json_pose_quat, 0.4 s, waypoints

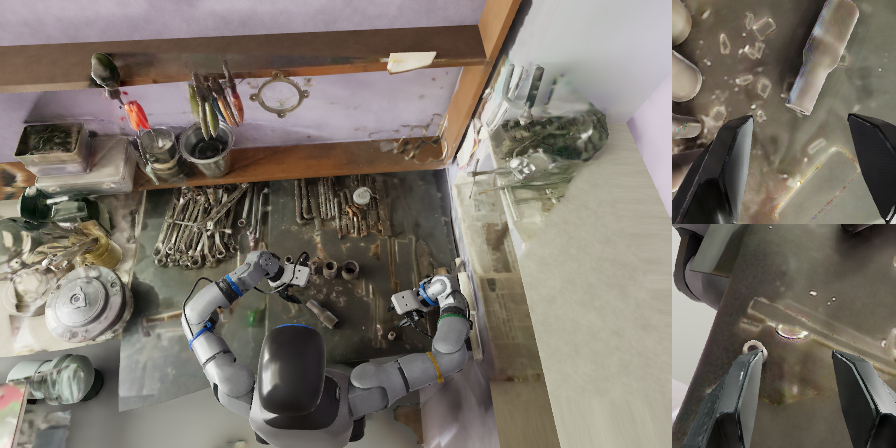R 206 -229 73, -24 62 -75, 93 36 0, 40. L 273 18 81, -17 -58 -79, -96 28 0, 53. Camera -105 -47 1119, 49 -2 -87, -1 -100 2
{"right": {"position": [0.206, -0.229, 0.073], "rotation": [0.290, -0.529, -0.772, -0.200], "gripper": 0.040}, "left": {"position": [0.273, 0.018, 0.081], "rotation": [0.257, 0.567, -0.759, 0.193], "gripper": 0.053}}

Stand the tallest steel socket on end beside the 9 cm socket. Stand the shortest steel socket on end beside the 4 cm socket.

{"right": {"position": [0.177, -0.255, 0.052], "rotation": [0.305, -0.573, -0.726, -0.228]}, "left": {"position": [0.257, -0.008, 0.053], "rotation": [0.269, 0.392, -0.872, 0.120], "gripper": 0.054}}
